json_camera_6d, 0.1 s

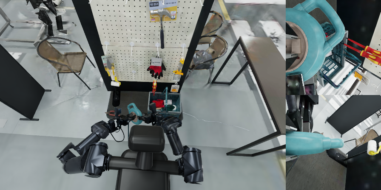R -18 172 1236, -70 -9 71, 70 -27 66, 43. L -83 176 1261, 71 -25 66, 71 25 -66, 26. Camera 1374, 0 -53 -85
{"right": {"position": [-0.018, 0.172, 1.236], "rotation": [-0.129, -0.960, -0.250, 0.703, -0.266, 0.660], "gripper": 0.043}, "left": {"position": [-0.083, 0.176, 1.261], "rotation": [0.002, -0.934, -0.356, 0.708, 0.253, -0.660], "gripper": 0.026}}

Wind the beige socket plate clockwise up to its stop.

{"right": {"position": [-0.018, 0.171, 1.236], "rotation": [-0.129, -0.960, -0.250, 0.703, -0.267, 0.659], "gripper": 0.000}, "left": {"position": [-0.078, 0.180, 1.255], "rotation": [0.329, -0.713, -0.619, 0.623, 0.657, -0.425], "gripper": 0.000}}
